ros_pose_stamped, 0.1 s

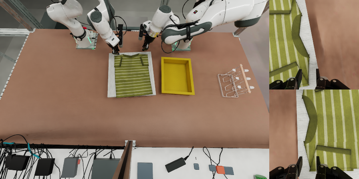R 236 -126 174, -10 20 -97, 100 1 -10, 33. L 201 98 185, -4 -28 -96, -99 12 1, 33. Camera 839 25 936, -32 0 -95, -1 100 0
right_pose: {position: {x: 0.2356, y: -0.1265, z: 0.1735}, orientation: {x: -0.703, y: -0.702, z: -0.039, w: 0.107}}
right_gripper: {position: 0.0333}
left_pose: {position: {x: 0.2005, y: 0.0979, z: 0.1846}, orientation: {x: 0.657, y: -0.740, z: 0.093, w: 0.111}}
left_gripper: {position: 0.0328}

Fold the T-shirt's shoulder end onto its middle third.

right_pose: {position: {x: 0.2271, y: -0.1396, z: 0.1825}, orientation: {x: -0.584, y: -0.800, z: -0.082, w: 0.112}}
right_gripper: {position: 0.0334}
left_pose: {position: {x: 0.2038, y: 0.1025, z: 0.1831}, orientation: {x: 0.656, y: -0.742, z: 0.093, w: 0.104}}
left_gripper: {position: 0.0332}
